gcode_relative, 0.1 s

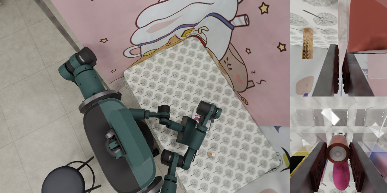R 450 -95 73, 3 -3 -100, -73 -69 0, 22. L 383 -174 74, 58 -62 -53, 73 68 0, 2. Camera 102 -17 1160, 10 19 -98, 88 -48 0

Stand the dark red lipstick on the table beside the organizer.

T1 G91 G1 X0.0 Y0.0 Z0.0 A0.0 B0.0 C0.0 S14.7
T2 G91 G1 X0.0 Y0.0 Z0.0 A0.0 B0.0 C0.0 S0.0
